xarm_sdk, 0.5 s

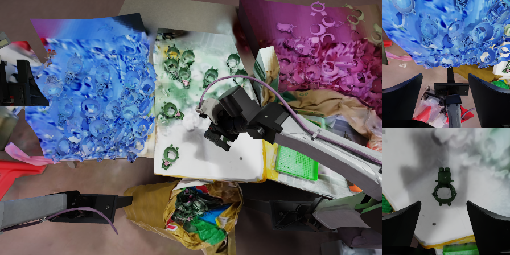R 269 -92 111, 19 43 -88, 91 -41 0, 87. L 276 448 311, 44 1 -90, 2 -100 0, 87. Camera 74 11 705, 34 1 -94, 3 -100 0
right.set_servo_cartesian([268.7, -92.0, 111.1, -179.8, -28.2, 65.5])
right.set_gripper_position(850)
left.set_servo_cartesian([276.0, 447.5, 311.3, 179.9, -26.3, 1.5])
left.set_gripper_position(850)

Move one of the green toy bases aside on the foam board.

right.set_servo_cartesian([266.7, -94.0, 67.5, -179.5, -26.4, 65.9])
